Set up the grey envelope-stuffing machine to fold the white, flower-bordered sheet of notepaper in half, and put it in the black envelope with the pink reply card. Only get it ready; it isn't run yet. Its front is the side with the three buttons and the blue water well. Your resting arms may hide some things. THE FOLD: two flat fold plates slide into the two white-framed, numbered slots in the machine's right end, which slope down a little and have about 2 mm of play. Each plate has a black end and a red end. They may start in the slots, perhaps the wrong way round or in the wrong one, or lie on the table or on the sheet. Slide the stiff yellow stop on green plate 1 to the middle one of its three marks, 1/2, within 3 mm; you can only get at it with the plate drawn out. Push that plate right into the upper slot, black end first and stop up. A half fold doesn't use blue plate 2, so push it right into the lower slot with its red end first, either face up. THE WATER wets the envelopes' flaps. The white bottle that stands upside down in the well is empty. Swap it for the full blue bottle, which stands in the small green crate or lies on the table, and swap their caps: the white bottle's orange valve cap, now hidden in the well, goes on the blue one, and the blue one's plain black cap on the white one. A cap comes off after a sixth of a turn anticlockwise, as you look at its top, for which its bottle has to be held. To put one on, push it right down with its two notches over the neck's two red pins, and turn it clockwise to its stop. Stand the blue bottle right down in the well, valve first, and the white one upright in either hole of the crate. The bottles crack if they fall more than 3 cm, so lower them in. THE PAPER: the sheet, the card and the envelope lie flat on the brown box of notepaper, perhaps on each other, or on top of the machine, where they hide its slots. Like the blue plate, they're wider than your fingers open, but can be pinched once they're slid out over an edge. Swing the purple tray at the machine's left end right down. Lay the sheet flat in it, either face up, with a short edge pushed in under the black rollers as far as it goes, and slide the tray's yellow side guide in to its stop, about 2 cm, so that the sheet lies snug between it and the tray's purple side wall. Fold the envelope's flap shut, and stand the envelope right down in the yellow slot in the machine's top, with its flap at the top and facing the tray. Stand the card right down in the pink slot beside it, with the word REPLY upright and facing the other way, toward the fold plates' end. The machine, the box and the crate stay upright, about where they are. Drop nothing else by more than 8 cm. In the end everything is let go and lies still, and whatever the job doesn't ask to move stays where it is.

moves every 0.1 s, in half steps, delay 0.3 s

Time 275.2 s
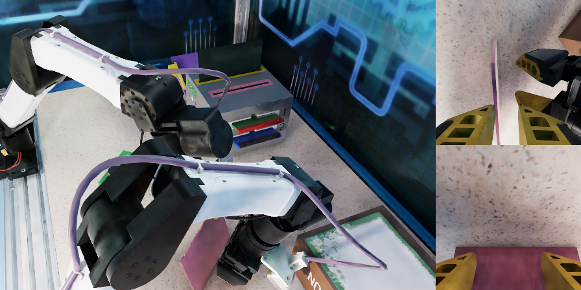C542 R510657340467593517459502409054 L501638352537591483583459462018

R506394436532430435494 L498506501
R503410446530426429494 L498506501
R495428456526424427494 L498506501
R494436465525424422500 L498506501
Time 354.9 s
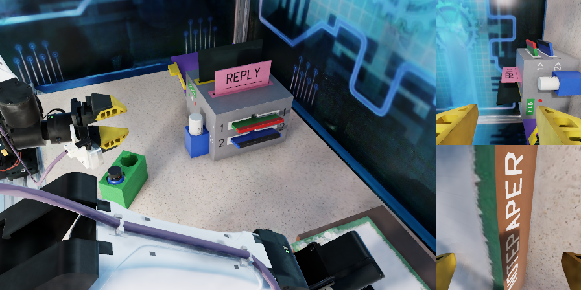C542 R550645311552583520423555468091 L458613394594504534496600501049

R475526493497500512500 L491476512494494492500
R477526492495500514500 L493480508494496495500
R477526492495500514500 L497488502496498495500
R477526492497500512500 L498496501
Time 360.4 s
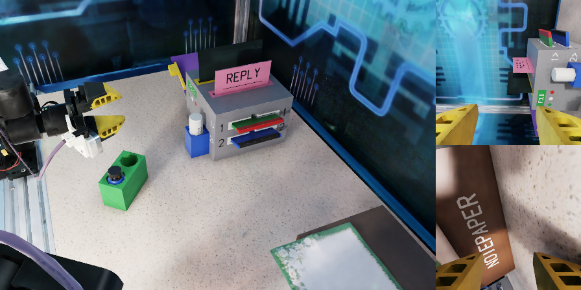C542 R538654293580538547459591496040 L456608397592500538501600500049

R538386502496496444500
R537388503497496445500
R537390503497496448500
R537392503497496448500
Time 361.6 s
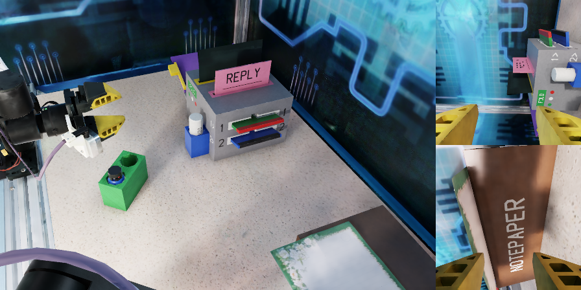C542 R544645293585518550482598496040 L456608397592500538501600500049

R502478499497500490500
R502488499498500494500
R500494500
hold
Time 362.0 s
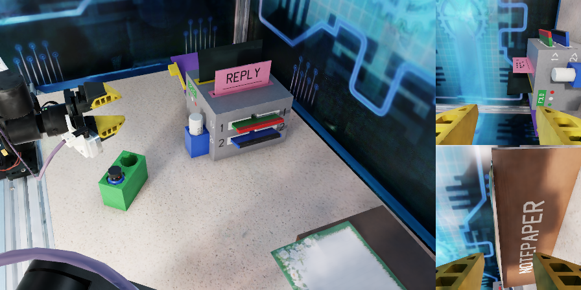C542 R545640293586512550489599495040 L456608397592500538501600500049

hold
hold
hold
R508500504
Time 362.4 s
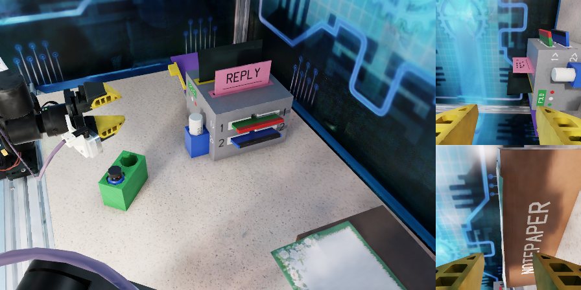C542 R545640293586511550491599495040 L456608397592500538501600500049

R517498510
R524498512
R526506515
R526516515500504507500
R525524511502506509500
R522532506502506513500
R514540499502508516500
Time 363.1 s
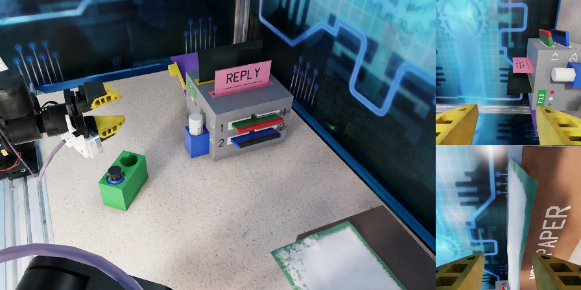C542 R549635296585506552497600494040 L456608397592500538501600500049

R511546495503508518500
R506544495503508520488
R506536495503506518488
R506530495503506518481
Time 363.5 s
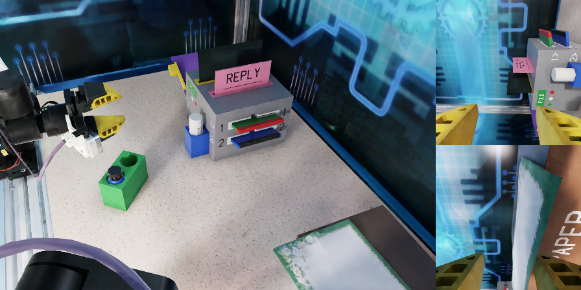C542 R551633297585504552499600493040 L456608397592500538501600500049

R505520496502506516487
R505516496502506513477
R505514496501506512483
R505512496502506509500
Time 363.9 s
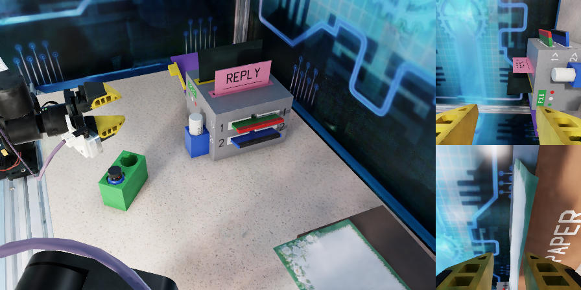C542 R551635297585507552496600494017 L456608397592500538501600500049

R505514496502506509500
R505512496502506509500
R505514496502506509500
R505512496502506509500
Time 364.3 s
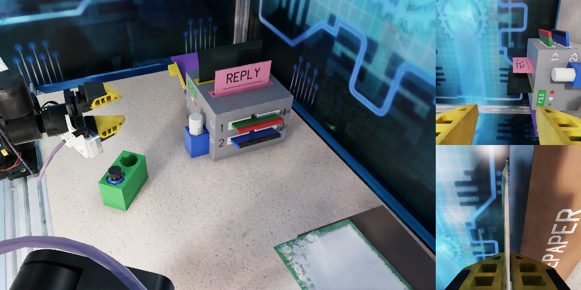C542 R551635297585508552495600494001 L456608397592500538501600500049

R505512496500506507500
R504512495501504504500
R502510496
R501510494
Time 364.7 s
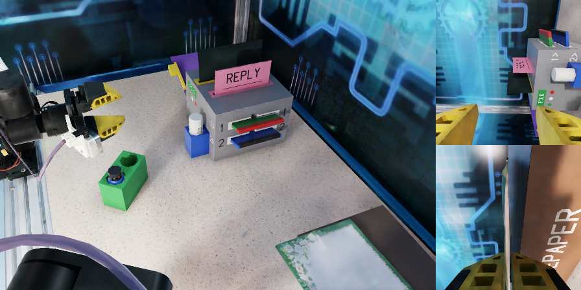C542 R551635297585509551493600495001 L456608397592500538501600500049

R500510497
R500510497
R499510498
R499508498
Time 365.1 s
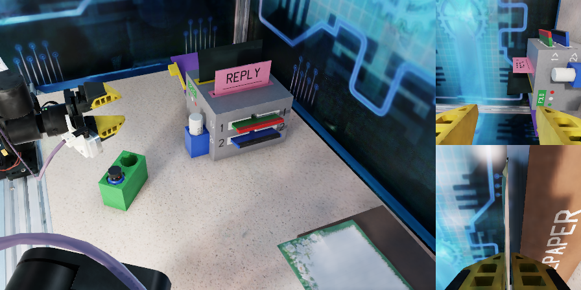C542 R552635297586509550492600495001 L456608397592500538501600500049

R499508498
R499508498
R499508498
R498508501
R498508501
R498508501
R498508501
R498506501
R498504501
R498504501
R498504501
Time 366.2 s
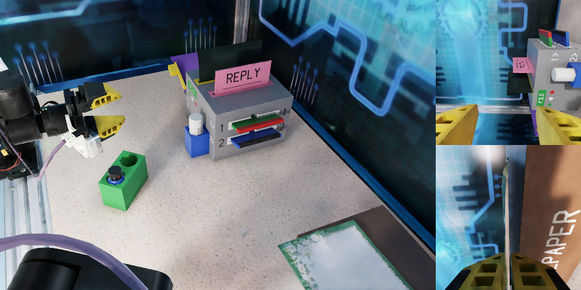C542 R552635297586509550492600496001 L456608397592500538501600500049

R498504501
R498504501
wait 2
R501484502
R502464503
R505446504
R507428502
R508414504
R511402505
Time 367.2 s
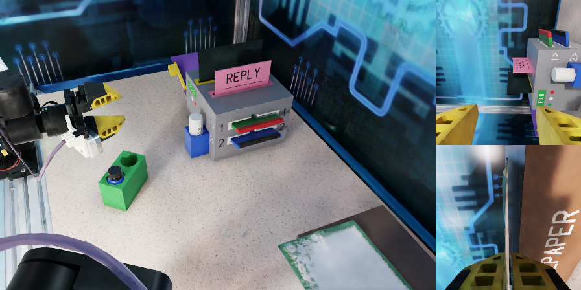C542 R552635297586511550490599495001 L456608397592500538501600500049

R507410537501500492500
R501424569502500489500
R490436609502498489500
R483438626502500486500
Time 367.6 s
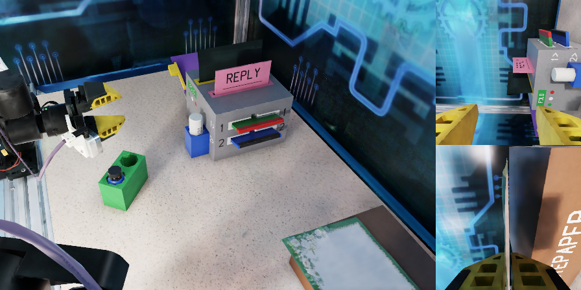C542 R553628297586515549487599493001 L456608397592500538501600500049

R475430625503506483500
R467422621506510481500
R456420609509514481500
R448420602511514482500
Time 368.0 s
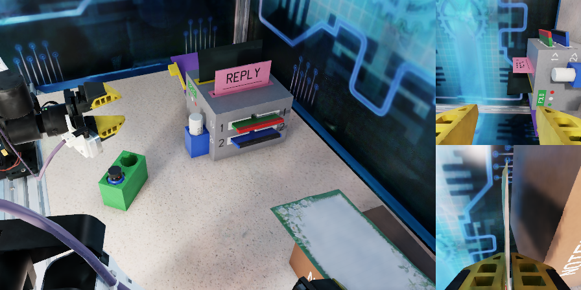C542 R550628320582517554487598489001 L456608397592500538501600500049

R436422592514516485500
R427426586517516485500
R415426577519516486500
R409430569522516489500
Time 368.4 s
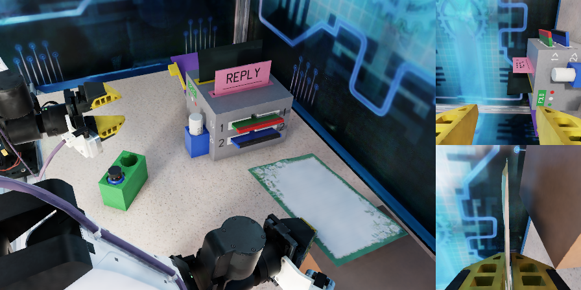C542 R541624342582515555492599485001 L456608397592500538501600500049

R401428555525516489500
R397424548526516491500
R387426536528516492500
R384430528528516494500
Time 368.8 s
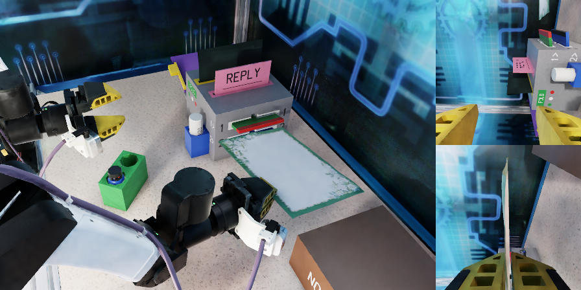C542 R525621360582512556496599484001 L456608397592500538501600500049

R379436511529518496500
R371434510532512499500
R373434509534504500500
R388440503533502501500
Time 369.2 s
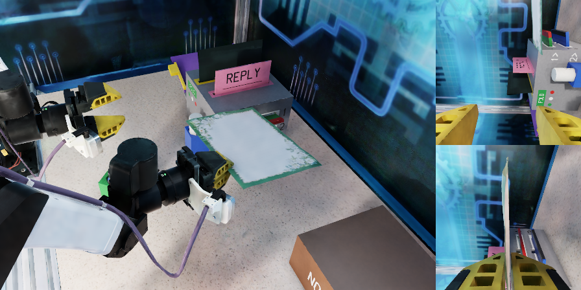C542 R506617368586508550500599484001 L456608397592500538501600500049

R447450479530512503499
R486454471528514504499
R503456470528512504499
R502456476528508504499
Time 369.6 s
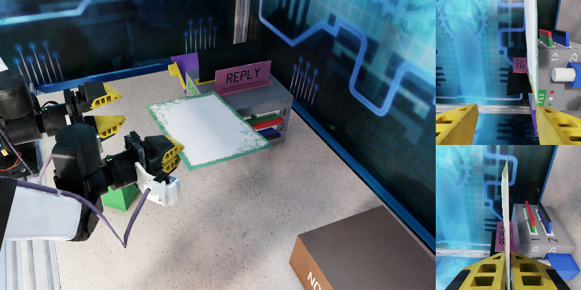C542 R486614374584505555502599488001 L456608397592500538501600500049

R499456481528504504499
R498456484528502504499
R496462488524500502499
R497478492517500503500
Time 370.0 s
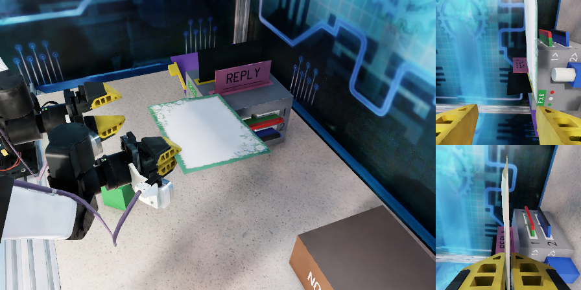C542 R487613372586504550502599489001 L456608397592500538501600500049

R497496500506498501500
R497502502
hold
R500502503
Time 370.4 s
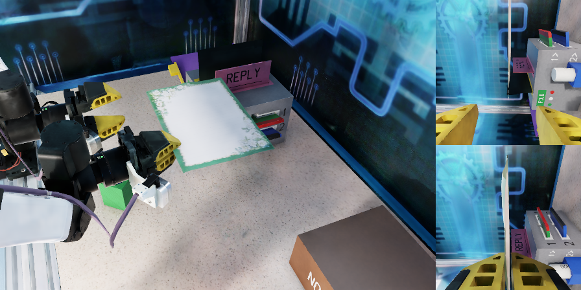C542 R487608370587499550500600500001 L456608397592500538501600500049

R500502503
hold
L515500507
L528498512
L541498515
L548492515499504498500
L551486509498508497500
L552478504496510495500
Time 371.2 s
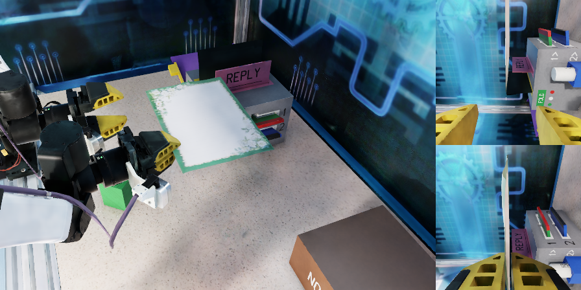C542 R486608370587499550500600501001 L459610399592500540499600501049

L554476503495510494500
L556476501495510494500
L555476504495510494500
L555472504494508492500
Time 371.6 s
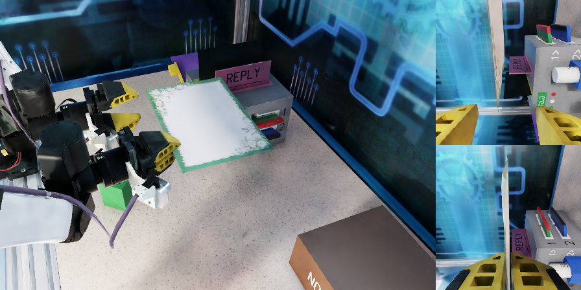C542 R486608370587499550500600501001 L465611402592501539497600502049

L540472498496508491500
L527472493496508491500
L516474491496506491500
L512472493494504492500
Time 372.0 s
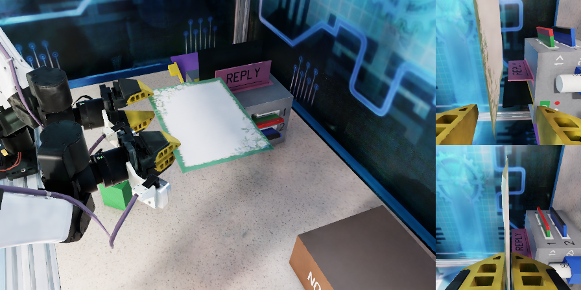C542 R486608370587499550501600500001 L472611405592502538497600503049

L510474497494502492500
L510474497494502492500
L509478498495500494460
L506484498496500495460
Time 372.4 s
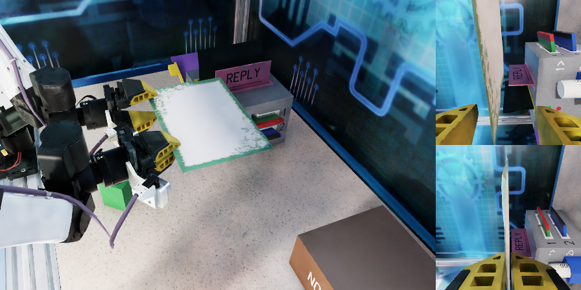C542 R486608370586499550501600500001 L473611403593502536497600503049

L503492500498500497469
L501498502499500498489
hold
hold
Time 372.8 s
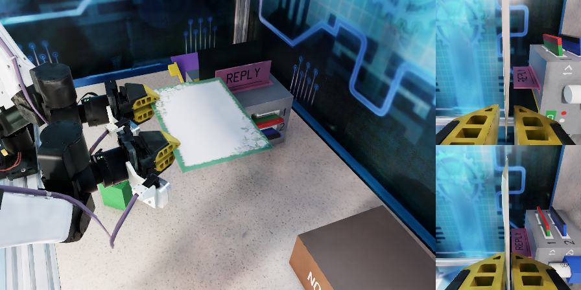C542 R486608370586499550501600501001 L474608403594500535500600501002

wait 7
R500502500498500501530
R500502500498500501530
R500500500500500500520
R500494500 L499504498
